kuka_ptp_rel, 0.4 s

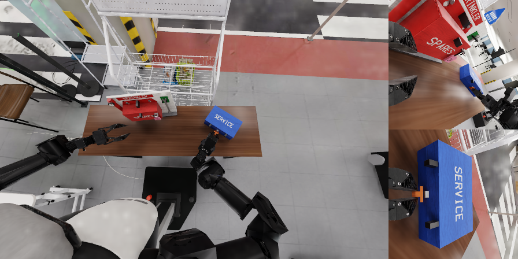R joints 1 -63 50 -118 -76 -17 -70, 414 -385 87, 69 -44 -58, -55 -84 -1, 10. L joints -39 68 -87 -87 27 -41 -14, 416 149 149, 39 -88 -26, -87 -26 -41, 43. Camera 240 -253 854, 26 0 -97, 2 -100 0

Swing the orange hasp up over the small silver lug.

R: PTP_REL {A1 -6.00, A2 -6.14, A3 -5.79, A4 -2.90, A5 -24.20, A6 11.39, A7 2.23}
R: GRIP(5.7)
L: GRIP(42.9)
